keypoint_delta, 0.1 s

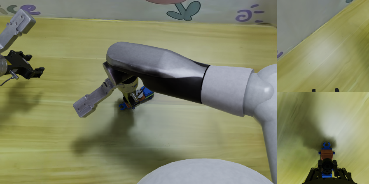R -28 1022 287, 0 100 -1, -51 0 86, 25. L -292 954 365, 35 87 35, 71 0 -70, 46. Camera 1087, 0 96 29, 100 0 0

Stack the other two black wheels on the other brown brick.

R501514500496499507503499496 L500500500504500497497500503
